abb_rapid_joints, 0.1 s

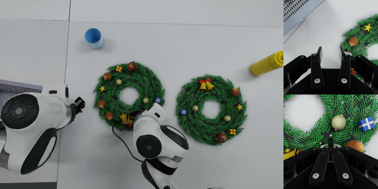R joints 49 15 -10 -126 -24 156 57, 486 -14 32, 35 4 -94, 8 -100 -2, 0. L joints -7 -13 -17 -131 -1 119 -67, 456 246 167, 2 4 -100, 74 -68 -1, 42. Camera 435 1 867, 15 -1 -99, 2 -100 1
T_ROB_R: MoveAbsJ [48.9,14.5,-10.0,-125.8,-23.7,156.1,57.5], vmax, fine, tool0;
T_ROB_R: g_MoveTo 0.0;
T_ROB_L: MoveAbsJ [-6.8,-12.8,-16.8,-130.6,-1.0,119.4,-66.8], vmax, fine, tool0;
T_ROB_L: g_MoveTo 42.2;

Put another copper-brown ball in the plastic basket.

T_ROB_R: MoveAbsJ [48.7,15.7,-10.2,-126.1,-23.8,156.5,57.7], vmax, fine, tool0;
T_ROB_R: g_MoveTo 0.3;
T_ROB_L: MoveAbsJ [-9.9,-4.5,-21.7,-127.5,-1.1,124.0,-75.6], vmax, fine, tool0;
T_ROB_L: g_MoveTo 42.0;
